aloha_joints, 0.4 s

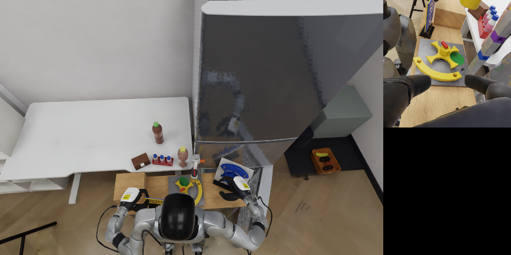R joints 28 -60 0 27 8 -61 14, 218 -212 105, 9 84 -53, 97 6 25, 47, tips -18 92 192, -20 152 199, -18 100 111, -38 101 108, -57 105 101. L joints 36 15 44 12 34 -69 -30, 153 197 39, 15 -70 -69, 99 6 14, 5, tips 10 109 185, 11 130 189, 12 102 112, 31 108 109, 50 113 101. Camera -126 -32 1278, 53 0 -85, 4 -100 2
[0.628, 0.267, 0.770, 0.209, 0.589, -1.206, -0.531, 0.05, 0.010, 0.109, 0.185, 0.011, 0.130, 0.189, 0.012, 0.102, 0.112, 0.031, 0.108, 0.109, 0.050, 0.113, 0.101, 0.496, -1.052, -0.003, 0.472, 0.141, -1.058, 0.251, 0.45, -0.018, 0.092, 0.192, -0.020, 0.152, 0.199, -0.018, 0.100, 0.111, -0.038, 0.101, 0.108, -0.057, 0.105, 0.101]

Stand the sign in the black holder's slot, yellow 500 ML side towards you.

[0.599, 0.259, 0.791, 0.273, 0.672, -1.251, -0.483, 0.00, 0.010, 0.108, 0.185, 0.011, 0.130, 0.189, 0.012, 0.102, 0.112, 0.031, 0.108, 0.109, 0.050, 0.113, 0.101, 0.496, -1.052, -0.003, 0.472, 0.141, -1.058, 0.251, 0.52, -0.018, 0.093, 0.191, -0.020, 0.152, 0.199, -0.018, 0.100, 0.111, -0.038, 0.101, 0.107, -0.057, 0.105, 0.101]
